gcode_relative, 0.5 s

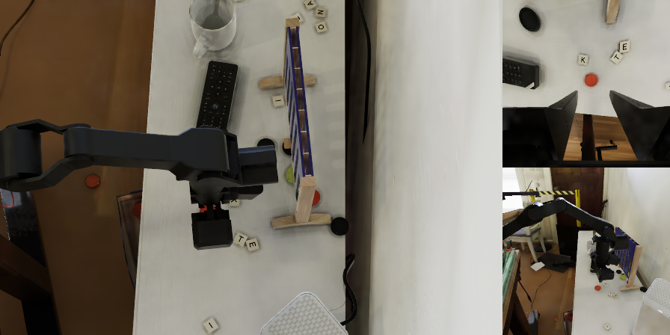R 475 -86 79, -4 1 -100, -18 -98 0, 49. Camera 437 -463 1430, 9 29 -95, 96 -29 0

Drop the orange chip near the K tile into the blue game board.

G91 G1 X-0.7 Y-0.8 Z-22.7 A0.0 B1.4 C-0.3 S49.7
